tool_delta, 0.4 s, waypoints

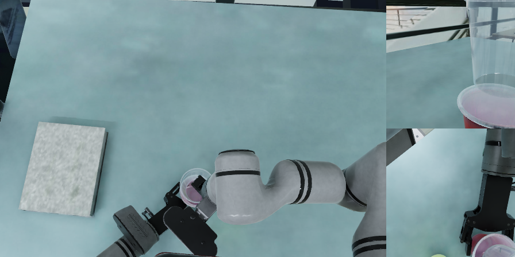R 31 804 109, -8 99 7, -71 -11 69, 3. L 3 934 130, 71 33 61, 65 0 -76, 56. Camera 963, 0 95 31, 100 0 0

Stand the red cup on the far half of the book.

R500499520500500500497 L500500500500500500483
